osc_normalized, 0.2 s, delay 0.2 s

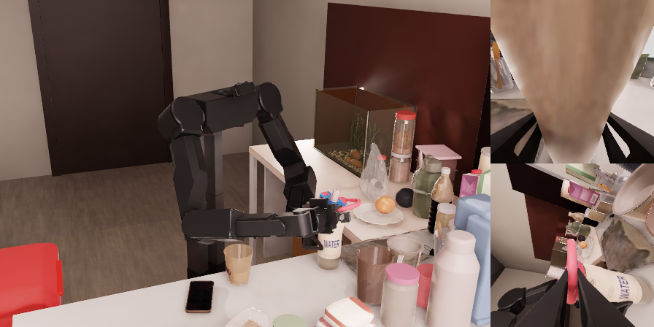R 634 -36 241, 7 99 -7, 30 -9 -95, 13. L 580 18 81, 94 -34 -1, -34 -94 0, 76. Base. Camera 1376 -1250 896, -64 69 -34, 73 68 0

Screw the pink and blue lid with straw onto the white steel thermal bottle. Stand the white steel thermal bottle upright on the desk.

[-0.020, 0.017, 0.065, -0.019, -0.070, 0.009, 1.00, 0.000, 0.000, 0.000, 0.000, 0.000, 0.000, -0.45, 0.000, 0.000, 0.000]
